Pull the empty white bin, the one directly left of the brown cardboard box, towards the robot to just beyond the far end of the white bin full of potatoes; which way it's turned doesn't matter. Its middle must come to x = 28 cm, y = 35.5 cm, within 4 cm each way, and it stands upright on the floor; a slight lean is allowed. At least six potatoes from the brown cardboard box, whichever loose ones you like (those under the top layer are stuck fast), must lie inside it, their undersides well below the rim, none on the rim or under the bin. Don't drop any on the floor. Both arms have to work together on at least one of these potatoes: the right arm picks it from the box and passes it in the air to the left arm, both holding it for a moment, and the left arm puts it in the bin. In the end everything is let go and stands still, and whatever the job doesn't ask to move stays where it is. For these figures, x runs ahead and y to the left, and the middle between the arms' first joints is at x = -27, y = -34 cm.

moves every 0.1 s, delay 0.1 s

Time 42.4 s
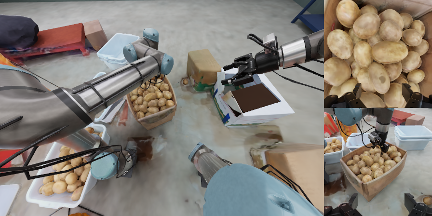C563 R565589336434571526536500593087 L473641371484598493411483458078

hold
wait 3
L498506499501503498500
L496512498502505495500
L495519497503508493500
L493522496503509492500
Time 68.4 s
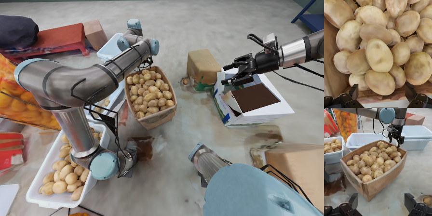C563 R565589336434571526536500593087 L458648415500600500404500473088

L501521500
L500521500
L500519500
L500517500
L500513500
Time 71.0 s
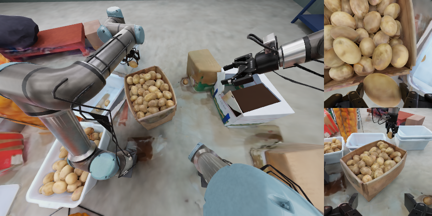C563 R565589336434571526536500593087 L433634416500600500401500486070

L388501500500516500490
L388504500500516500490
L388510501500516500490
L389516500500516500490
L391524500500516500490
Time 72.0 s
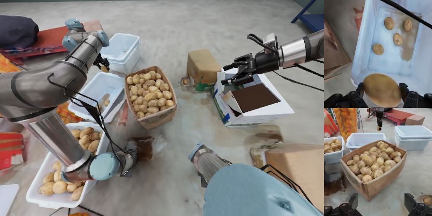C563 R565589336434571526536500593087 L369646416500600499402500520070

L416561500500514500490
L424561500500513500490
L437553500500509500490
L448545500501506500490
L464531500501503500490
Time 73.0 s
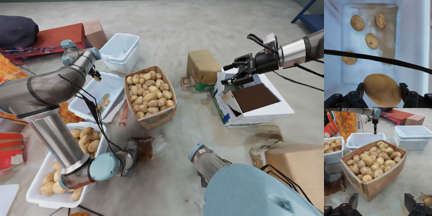C563 R565589336434571526536500593087 L338670417500600500406500535070

L498499501
hold
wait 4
L499515496
L498529493
L496555487
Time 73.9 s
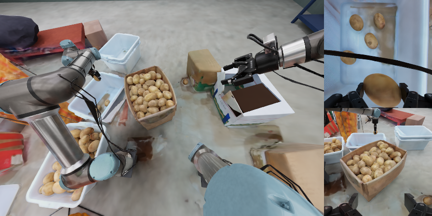C563 R565589336434571526536500593087 L337670417500600500406500535070

L494576482
L494593480
L494603480
L495607482
L496609485
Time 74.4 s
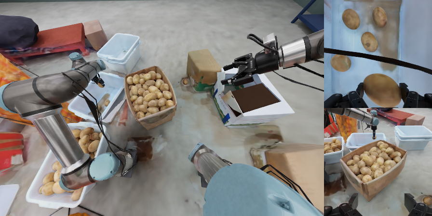C563 R565589336434571526536500593087 L336693413500600500406500535070

L497600489
L499591493
L499573495
L500558497
L500539497
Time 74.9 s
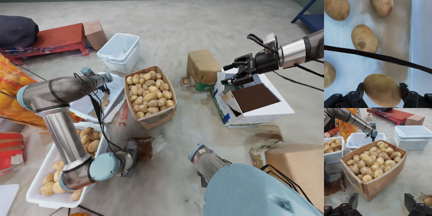C563 R565589336434571526536500593087 L335721410500600500406500535070

L500524498
L500513499
L500507499
L500503500
hold
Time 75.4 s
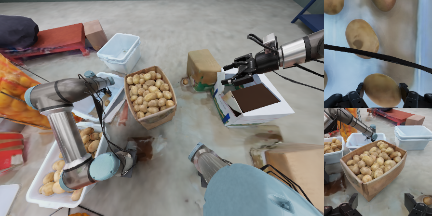C563 R565589336434571526536500593087 L335728410500600500406500535070

hold
hold
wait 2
L500499500500500500514
L500499500500500500513
L500486500500500500513
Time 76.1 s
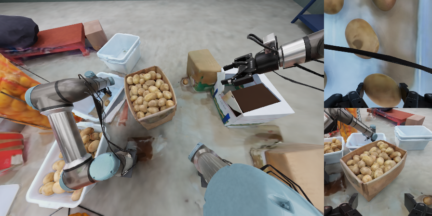C563 R565589336434571526536500593087 L335729410500600500406500535070

L500474500500500500513
L503449500500500500513
L505428499
L515413499
L525403499
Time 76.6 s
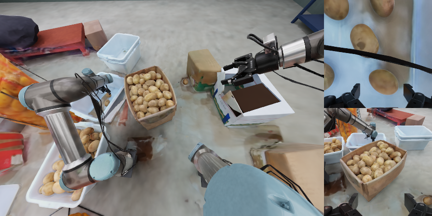C563 R565589336434571526536500593087 L335719410500600500406500535083

L538401498
L548401498500501500500
L555402497499509498505
L560404497499517496505
L563405497499525494505
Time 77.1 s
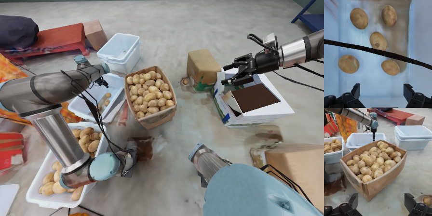C563 R565589336434571526536500593087 L346690409500600500407500537083

L564405497499530492505
L567407497500532492500
L570408498500533491500
L576413497500534491500
L580417497500534491500
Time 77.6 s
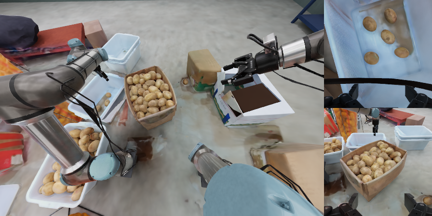C563 R565589336434571526536500593087 L365663409507600498422507562088

L587425496500534491500
L592432496500534491500
L599443496500534491500
L603452496500534491500
L607465496500534492500
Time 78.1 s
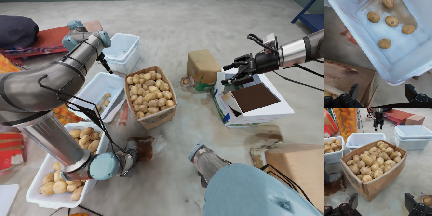C563 R565589336434571526536500593087 L391641408515599493450514585088

L610475495500534492500
L612484495500534492500
L613491495500534491500
L613497495499533491500
L612500495499532492500
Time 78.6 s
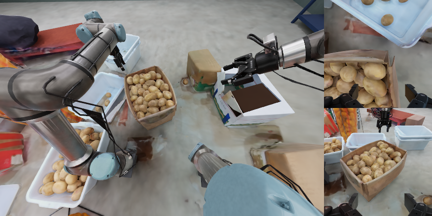C563 R565589336434571526536500593087 L423634407520597487483517597088

L602507494499524494500
L593512494499517496500
L573517493500510498500
L556521494500505499500
L536518494
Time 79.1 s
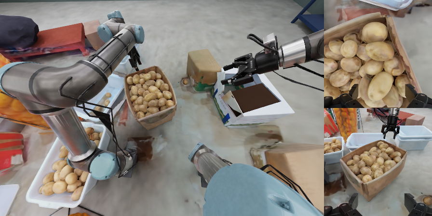C563 R565589336434571526536500593087 L452636405522596481508517598088

L522513496
L512508497
L506505498
L503503499
L502503499
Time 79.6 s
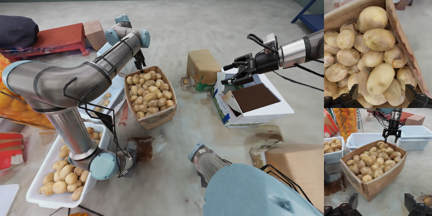C563 R565589336434571526536500593087 L459639404522596481509517598088

L501502499
hold
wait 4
L502506498504507499500
L504513496507514498500
L505518495508517498500
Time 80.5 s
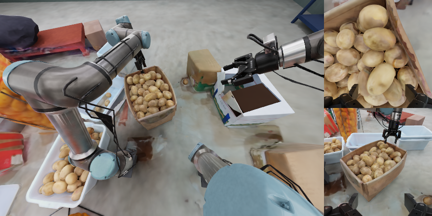C563 R565589336434571526536500593087 L459641404522596481510517598088

L506520495509517498500
L505520496507513499500
L505520496505508499500
L505519497503504500500
L504519497
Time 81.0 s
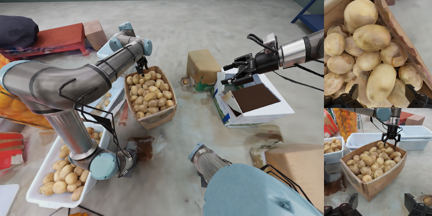C563 R565589336434571526536500593087 L461647403521597485525510596088

L504518497
L504518497
L504517497
L504516498
L503513498
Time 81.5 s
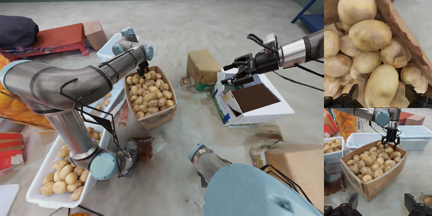C563 R565589336434571526536500593087 L462653402521597486526509596088

L502511499
L501508499500500500460
L501506499500500500460
L500503500500500500460
L500500500
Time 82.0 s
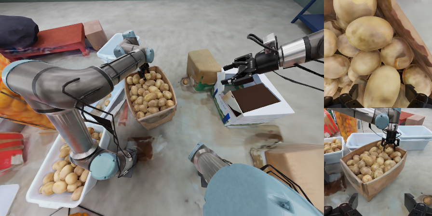C563 R565589336434571526536500593087 L463656401521597486526509596083

L500499500500500500460
L500499500500500500460
L500499500500500500460
L500499500500500500460
L499487501
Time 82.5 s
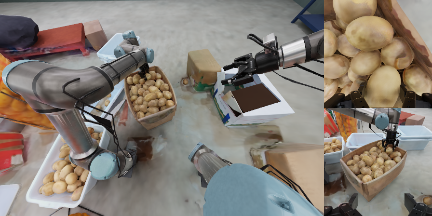C563 R565589336434571526536500593087 L463656401521597485526509596064

L498476502
L496451503
L494429504
L470428510499491501490
L447434515498481502490
L423454520496470502490
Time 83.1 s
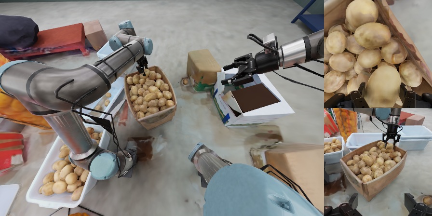C563 R565589336434571526536500593087 L461642402521597485524510597064

L405472523495463503490
L395486525495459503490
L390497526494457504490
L388505526494456504490
L387511527494455504490
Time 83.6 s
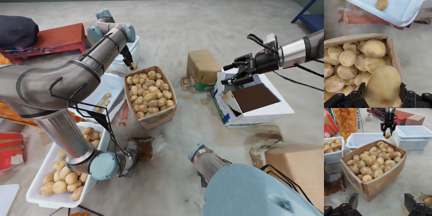C563 R565589336434571526536500593087 L434634409523597488487515598064

L388520526494455504490
L389527526494454504490
L392538525494454504490
L395546525494454504490
L400557523494455504490
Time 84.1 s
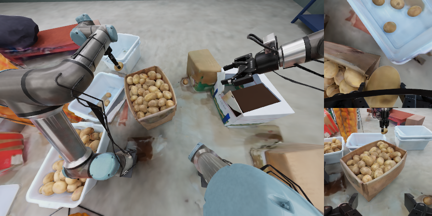C563 R565589336434571526536500593087 L401640417523597493444519580064

L405565522494455504490
L415568520494458504490
L424569518495461503490
L438561514496472502490
L449553512498481502490
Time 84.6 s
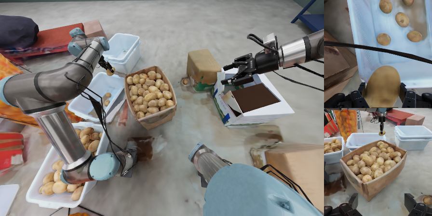C563 R565589336434571526536500593087 L375659424521598497414521547064

L465537508499490501490
L477524505499495501490
L487513503
L492507502
L495503501
